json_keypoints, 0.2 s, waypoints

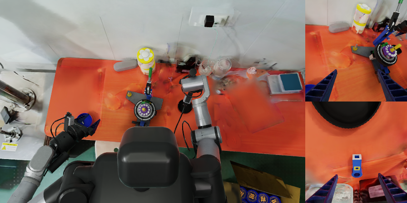R 520 -274 62, 26 -10 -96, 35 94 0, 77. L 293 268 212, 74 -54 -39, -44 -84 32, 79. Camera 41 -34 1244, 31 0 -95, -1 -100 0
{"right": {"points": [489.0, -262.0, 177.1, 503.2, -319.1, 61.8, 537.4, -228.1, 61.9]}, "left": {"points": [203.2, 332.9, 258.8, 270.7, 226.6, 227.5, 314.3, 309.4, 196.1]}}

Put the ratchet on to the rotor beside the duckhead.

{"right": {"points": [489.6, -260.9, 174.8, 500.1, -317.5, 58.8, 536.7, -227.3, 59.0]}, "left": {"points": [203.7, 334.5, 258.0, 270.4, 227.1, 228.2, 314.9, 309.7, 195.6]}}
